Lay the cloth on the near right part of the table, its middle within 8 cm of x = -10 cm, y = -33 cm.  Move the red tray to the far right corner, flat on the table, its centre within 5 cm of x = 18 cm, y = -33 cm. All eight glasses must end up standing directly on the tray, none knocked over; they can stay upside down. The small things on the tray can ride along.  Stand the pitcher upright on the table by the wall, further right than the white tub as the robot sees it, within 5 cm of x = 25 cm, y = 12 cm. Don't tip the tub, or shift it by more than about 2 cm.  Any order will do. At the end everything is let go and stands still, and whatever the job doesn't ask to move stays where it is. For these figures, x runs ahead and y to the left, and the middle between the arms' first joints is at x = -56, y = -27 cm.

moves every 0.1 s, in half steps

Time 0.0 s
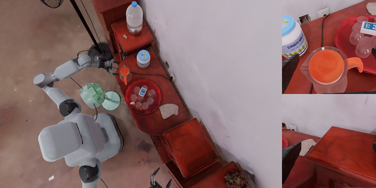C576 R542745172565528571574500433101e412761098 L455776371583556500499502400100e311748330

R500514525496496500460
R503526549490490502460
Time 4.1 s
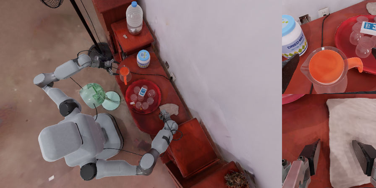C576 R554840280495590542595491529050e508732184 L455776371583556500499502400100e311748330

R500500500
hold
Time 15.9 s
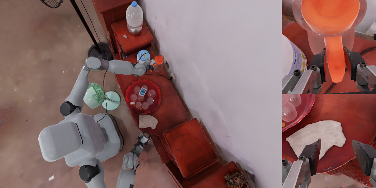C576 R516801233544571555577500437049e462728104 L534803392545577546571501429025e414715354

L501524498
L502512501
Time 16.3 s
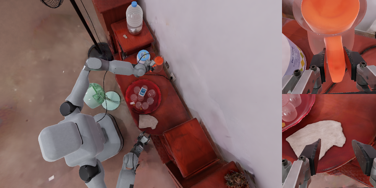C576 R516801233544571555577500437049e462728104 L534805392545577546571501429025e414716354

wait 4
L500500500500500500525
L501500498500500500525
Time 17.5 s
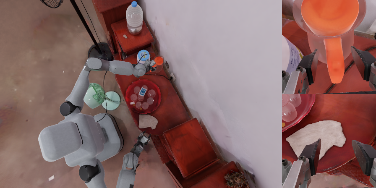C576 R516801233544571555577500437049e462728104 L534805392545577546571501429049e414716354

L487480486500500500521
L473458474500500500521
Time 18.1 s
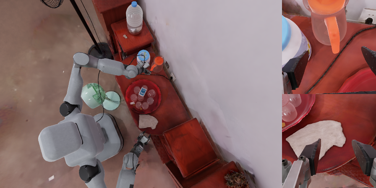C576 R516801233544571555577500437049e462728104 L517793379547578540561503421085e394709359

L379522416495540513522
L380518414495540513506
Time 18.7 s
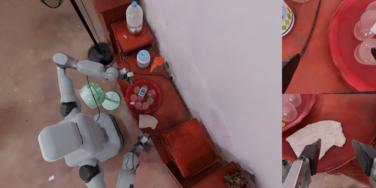C576 R516801233544571555577500437049e462728104 L483799355547586517523506403099e358716359

L386514417493540512500
L368516419497544514500e415392442
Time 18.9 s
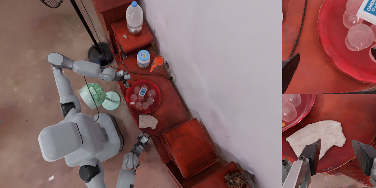C576 R516801233544571555577500437049e462728104 L476799349547588512513506401099e353711357

L371562423497552519500e440416455
L380602428495560522500e476442474
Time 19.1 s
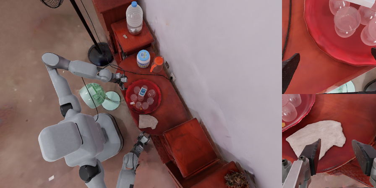C576 R516801233544571555577500437049e462728104 L468804342544590503494507400099e350705354

L417634452492552523500e527486505
L468632483494534520500
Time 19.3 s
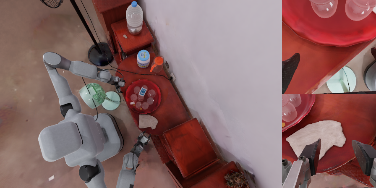C576 R516801233544571555577500437049e462728104 L461817338537593494476503403099e353703355

L500600500496522512500
L498578499498518508500e591478512
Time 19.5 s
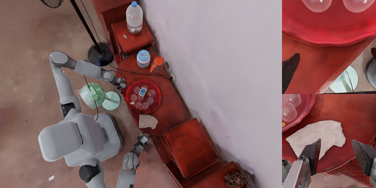C576 R516801233544571555577500437049e462728104 L462826338534593490469502405099e361704357

L495542502500510504500e560472502
L490520502
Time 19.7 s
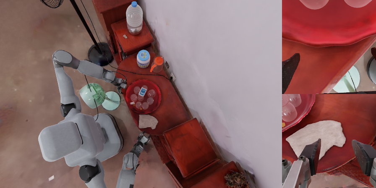C576 R516801233544571555577500437049e462728104 L461829338533594490466502406099e366701357

L494506499
hold
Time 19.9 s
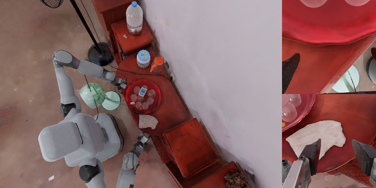C576 R516801233544571555577500437049e462728104 L461830338532594490466501406099e366701357

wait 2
L487508502
L477514506498500504500
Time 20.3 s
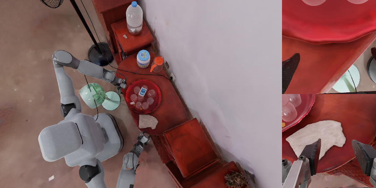C576 R516801233544571555577500437049e462728104 L460831338532594489466501406099e366701357

L487532500e524496501
L507548499e551504506
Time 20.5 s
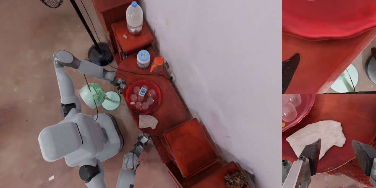C576 R516801233544571555577500437049e462728104 L459834338532594489466500406099e369701357

L514542494
L521526491
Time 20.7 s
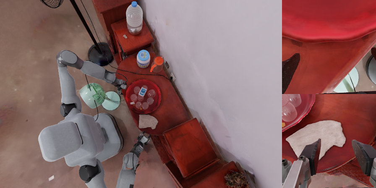C576 R516801233544571555577500437049e462728104 L461838337531594489467500406099e374702358

L531508489
L532504490
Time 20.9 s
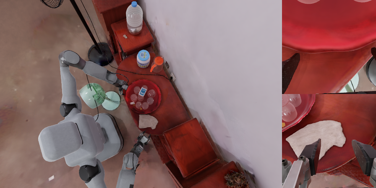C576 R516801233544571555577500437049e462728104 L464838336531594489466500406099e378702358

L539502491
L545502492
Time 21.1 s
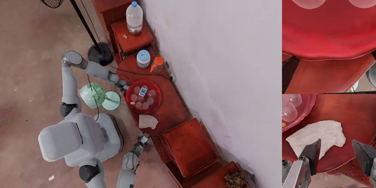C576 R516801233544571555577500437049e462728104 L467839336530595489467499406099e382702358

L557498490
L567496488
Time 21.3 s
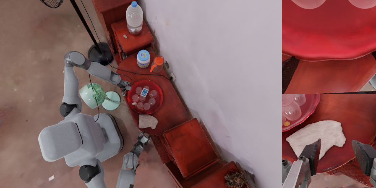C576 R516801233544571555577500437049e462728104 L472839334530595489467499406100e387702358

L571496490
L572496493
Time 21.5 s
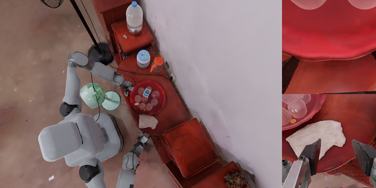C576 R516801233544571555577500437049e462728104 L478839333530595489466499406100e393702357

L572496493
L571496490
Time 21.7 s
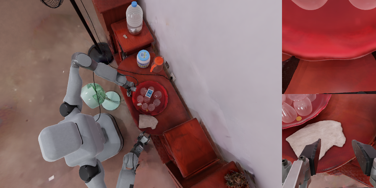C576 R516801233544571555577500437049e462728104 L484839332530595489467499406100e399703356

L570496487
L570496487
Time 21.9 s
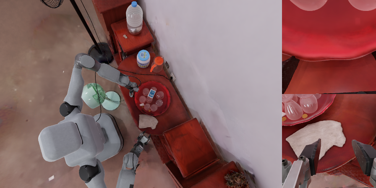C576 R516801233544571555577500437049e462728104 L490839331530595489466500406100e405703354

L569496485
L570496483e558500476
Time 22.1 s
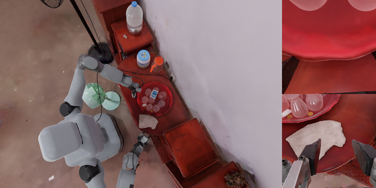C576 R516801233544571555577500437049e462728104 L496839330530595489467500406100e410704352

L568496479e559498474
L568496477
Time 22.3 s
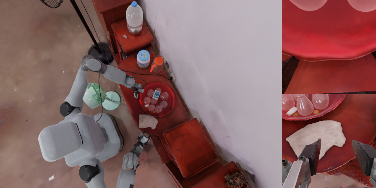C576 R516801233544571555577500437049e462728104 L502839328530595489467500406100e416704350

L566496474
L565496471
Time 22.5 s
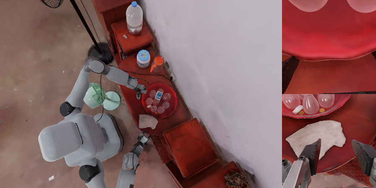C576 R516801233544571555577500437049e462728104 L508839325530595489467500406100e421705347

L564496468
L565496467
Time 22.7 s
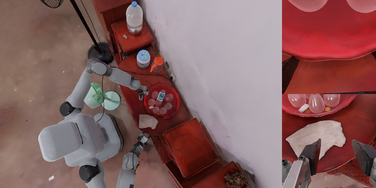C576 R516801233544571555577500437049e462728104 L514839323530595489467500406100e425706345

L563496466e551502464
L562496465e550500461
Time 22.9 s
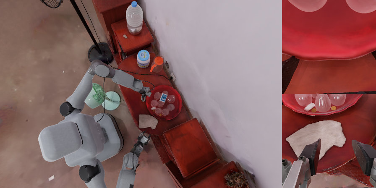C576 R516801233544571555577500437049e462728104 L520839320530595489467500406100e430706341

L561496466
L559498465
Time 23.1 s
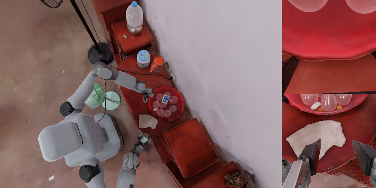C576 R516801233544571555577500437049e462728104 L525839317530595490467500406100e434707338

L553496469
L544496471
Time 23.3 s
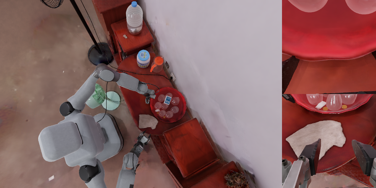C576 R516801233544571555577500437049e462728104 L529839314530595490466500406100e438708336

L526498484e519500481
L514498491e511496488
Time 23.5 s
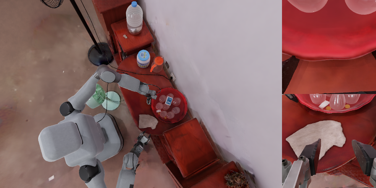C576 R516801233544571555577500437049e462728104 L531839313531595489467500406100e439709334

L504498497
L504498497
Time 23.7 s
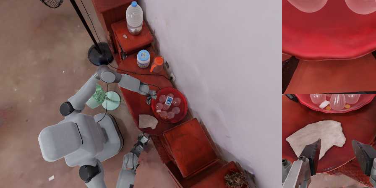C576 R516801233544571555577500437049e462728104 L531839313531595489466500406100e439708334

L504498497
L504498497
L504498497
hold
L479490505
L458482512
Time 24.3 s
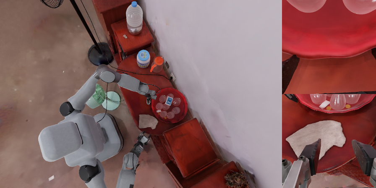C576 R516801233544571555577500437049e462728104 L530837313532594488466500406100e438706335

L436456518
L424438519
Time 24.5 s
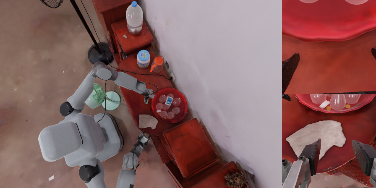C576 R516801233544571555577500437049e462728104 L524832314532594488466500406100e432702338

L427420514
L429418510e429416506
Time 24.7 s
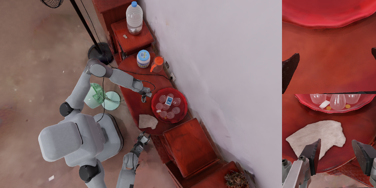C576 R516801233544571555577500437049e462728104 L519826315532594488466500406100e427696340

L430416508e429414497
L428416512
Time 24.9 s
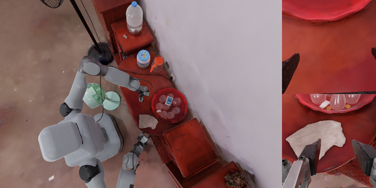C576 R516801233544571555577500437049e462728104 L511815316532594489466500406100e418686339

L438432510
L451446508
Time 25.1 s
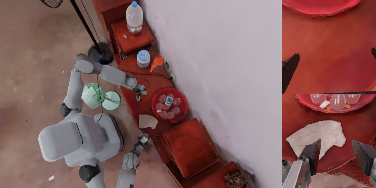C576 R516801233544571555577500437049e462728104 L506808317532594489466500406100e412681339

L470474505e476464485
L486494504e495478484
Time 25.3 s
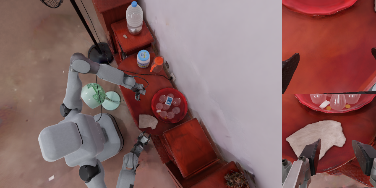C576 R516801233544571555577500437049e462728104 L505805317532594488466500406100e409679338

L488506505
L491506504
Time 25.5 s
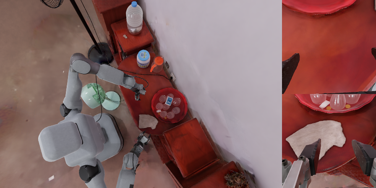C576 R516801233544571555577500437049e462728104 L505806317532594489466500406100e410678338

L493506505
L493506505
L494504503
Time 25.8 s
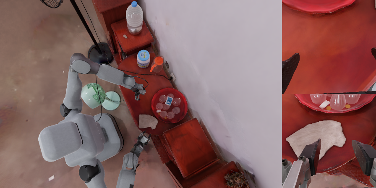C576 R516801233544571555577500437049e462728104 L504806317531594489466500406100e410678338

L496504503
hold
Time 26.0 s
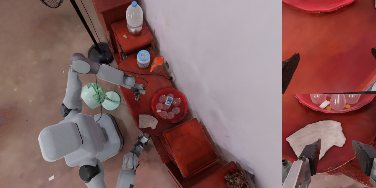C576 R516801233544571555577500437049e462728104 L504806317531594489466500406100e410678338

hold
hold
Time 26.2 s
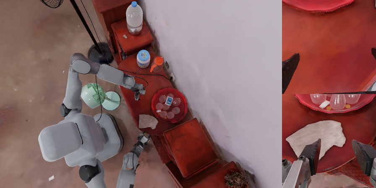C576 R516801233544571555577500437049e462728104 L504806317531594489466500406100e410678338

hold
hold
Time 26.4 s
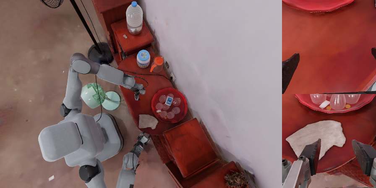C576 R516801233544571555577500437049e462728104 L504806317531594489466500406100e410678338

hold
hold
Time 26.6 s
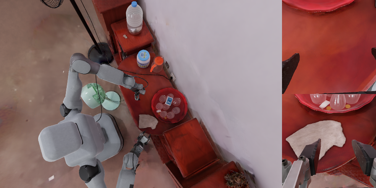C576 R516801233544571555577500437049e462728104 L504806317531594489466500406100e410678338

hold
hold
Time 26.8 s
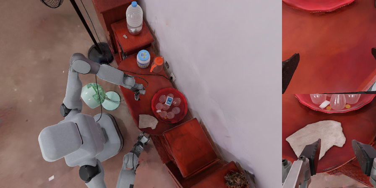C576 R516801233544571555577500437049e462728104 L504806317531594489466500406100e410678338

hold
hold
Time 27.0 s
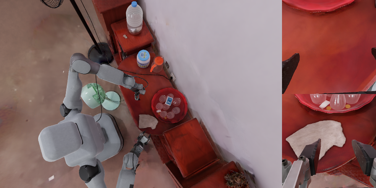C576 R516801233544571555577500437049e462728104 L504806317531594489466500406100e410678338

done
